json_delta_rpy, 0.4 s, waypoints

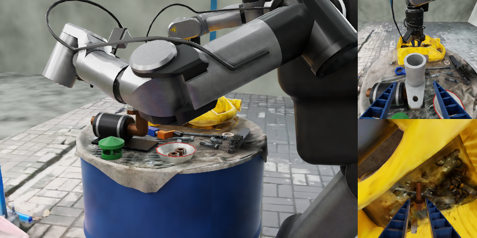R 489 -306 38, -3 -7 -100, 90 -44 0, 29. L 469 62 197, 7 -93 -37, -100 -8 0, 67. Camera -121 973 430, 42 -86 -29, -90 -44 0

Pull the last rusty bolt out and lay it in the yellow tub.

{"right": {"position": {"x": -6.9, "y": 41.0, "z": 78.9}, "rotation": {"roll": 13.4, "pitch": -17.4, "yaw": -4.7}, "grip": 0.32}, "left": {"position": {"x": -1.1, "y": -0.9, "z": -0.2}, "grip": 0.67}}
